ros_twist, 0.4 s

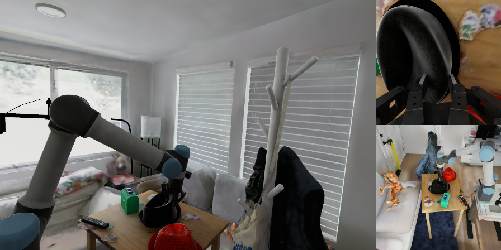R 588 -27 119, 0 24 -97, 34 -91 -23, 33. Camera -48 -754 608, 71 70 -10, 71 -70 5

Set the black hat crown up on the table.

twist: {linear: {x: 0.000, y: 0.000, z: 0.000}, angular: {x: 0.00, y: 0.00, z: 0.00}}
gripper: {position: 0.000}
